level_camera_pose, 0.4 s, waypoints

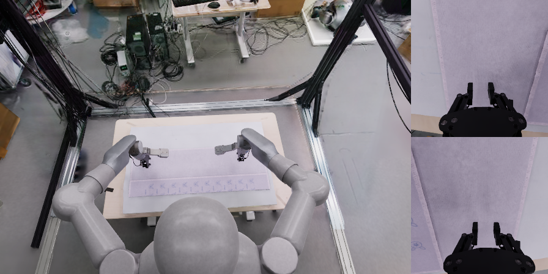R 182 1243 567, -3 99 16, -6 -16 99, 25. L -308 1248 537, 8 98 17, 7 16 -98, 25. Camera 1293, 0 88 48, 100 0 0
R546811392497599516494484599025 L423812384508598517507516402025

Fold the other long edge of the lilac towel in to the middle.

R561815411500597523495477597026 L425816404499598521506521402026
